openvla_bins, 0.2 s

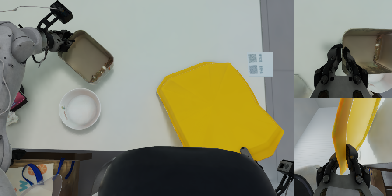R 276 151 817, -36 -93 10, -3 11 99, 11. L -270 -199 992, 41 -19 89, 74 64 -20, 2. Camera 1040, 0 -19 -98

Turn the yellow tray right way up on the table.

127 124 122 130 128 127 0 121 125 128 128 128 127 0
